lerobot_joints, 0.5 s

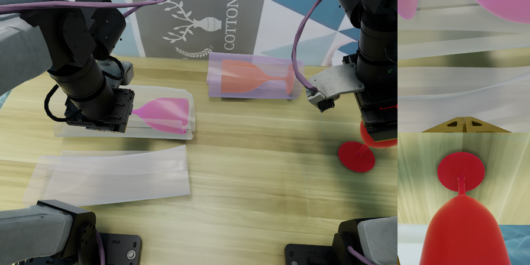R joints 7 80 70 -80 20 -86, 231 -261 171, 4 -34 -94, 100 5 2, 94. L joints -14 67 54 -69 -2 -11, 197 185 133, 14 -1 -99, -5 -100 0, 0. Camera -82 1 551, 54 6 -84, 6 -100 -3
{"right_j1.pos": 6.6, "right_j2.pos": 80.1, "right_j3.pos": 70.3, "right_j4.pos": -80.1, "right_j5.pos": 19.8, "right_j6.pos": -86.2, "right_grip.pos": 99, "left_j1.pos": -14.0, "left_j2.pos": 67.4, "left_j3.pos": 54.4, "left_j4.pos": -69.4, "left_j5.pos": -1.6, "left_j6.pos": -10.9, "left_grip.pos": 0}

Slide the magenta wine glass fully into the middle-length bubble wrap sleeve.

{"right_j1.pos": 6.4, "right_j2.pos": 79.5, "right_j3.pos": 70.6, "right_j4.pos": -82.2, "right_j5.pos": 19.7, "right_j6.pos": -87.0, "right_grip.pos": 100, "left_j1.pos": -14.0, "left_j2.pos": 67.4, "left_j3.pos": 54.4, "left_j4.pos": -69.4, "left_j5.pos": -1.6, "left_j6.pos": -10.9, "left_grip.pos": 0}
